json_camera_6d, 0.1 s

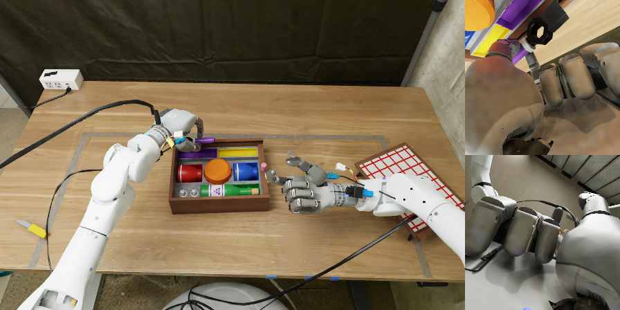R 103 28 715, -49 -37 -79, 80 -54 -25, 28, tips -64 -146 227, -60 -182 228, -31 -147 129, -10 -149 125, 9 -156 118. L -94 -38 968, 22 41 89, 3 -91 41, 11, tips -46 155 214, -47 176 217, -20 149 122, 1 151 118, 20 157 110. Camera 889, 0 -59 -80
{"right": {"position": [0.103, 0.028, 0.715], "rotation": [0.333, 0.755, -0.566, 0.804, -0.540, -0.247], "gripper": 0.028, "thumb": [-0.064, -0.146, 0.227], "index": [-0.060, -0.182, 0.228], "middle": [-0.031, -0.147, 0.129], "ring": [-0.010, -0.149, 0.125], "little": [0.009, -0.156, 0.118]}, "left": {"position": [-0.094, -0.038, 0.968], "rotation": [-0.975, 0.067, 0.211, 0.027, -0.911, 0.411], "gripper": 0.011, "thumb": [-0.046, 0.155, 0.214], "index": [-0.047, 0.176, 0.217], "middle": [-0.020, 0.149, 0.122], "ring": [0.001, 0.151, 0.118], "little": [0.020, 0.157, 0.110]}}

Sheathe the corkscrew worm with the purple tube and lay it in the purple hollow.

{"right": {"position": [0.104, 0.028, 0.715], "rotation": [0.333, 0.755, -0.565, 0.804, -0.540, -0.247], "gripper": 0.031, "thumb": [-0.064, -0.146, 0.227], "index": [-0.059, -0.182, 0.227], "middle": [-0.031, -0.147, 0.130], "ring": [-0.010, -0.149, 0.125], "little": [0.009, -0.156, 0.117]}, "left": {"position": [-0.093, -0.036, 0.981], "rotation": [-0.985, 0.062, 0.162, 0.003, -0.927, 0.375], "gripper": 0.000, "thumb": [-0.046, 0.154, 0.214], "index": [-0.047, 0.176, 0.217], "middle": [-0.020, 0.150, 0.122], "ring": [0.001, 0.151, 0.118], "little": [0.020, 0.157, 0.110]}}
